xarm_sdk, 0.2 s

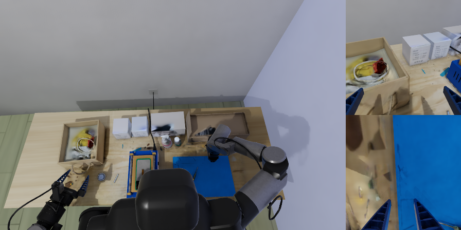R 331 -273 52, -1 -1 -100, -100 5 1, 30. L 242 421 196, 91 -34 -25, -34 -94 3, 101. Camera 32 -46 1205, 45 -3 -89, -7 -100 -1
right.set_servo_cartesian([330.5, -273.5, 51.7, 179.3, -0.3, -92.6])
right.set_gripper_position(251)
left.set_servo_cartesian([241.6, 421.2, 196.1, 174.0, -75.2, -14.2])
left.set_gripper_position(850)

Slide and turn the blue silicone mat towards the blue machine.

right.set_servo_cartesian([333.5, -273.5, 106.2, 179.8, -0.2, -92.9])
right.set_gripper_position(253)
